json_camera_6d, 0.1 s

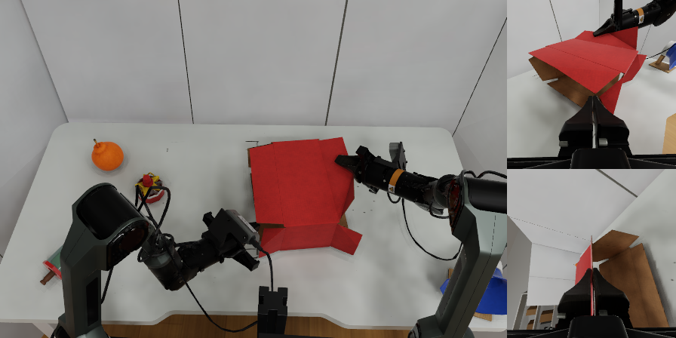R 210 -19 1057, -73 -33 60, 37 55 75, 3. L 0 131 999, 70 -27 66, 66 60 -46, 0. Camera 980, 0 -62 -79
{"right": {"position": [0.210, -0.019, 1.057], "rotation": [0.577, -0.768, 0.276, 0.372, 0.549, 0.749], "gripper": 0.003}, "left": {"position": [0.000, 0.131, 0.999], "rotation": [0.272, -0.757, -0.594, 0.657, 0.597, -0.460], "gripper": 0.000}}

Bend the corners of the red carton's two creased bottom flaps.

{"right": {"position": [0.209, -0.019, 1.057], "rotation": [0.578, -0.768, 0.277, 0.371, 0.549, 0.748], "gripper": 0.000}, "left": {"position": [0.001, 0.130, 0.996], "rotation": [0.263, -0.755, -0.600, 0.654, 0.597, -0.464], "gripper": 0.000}}
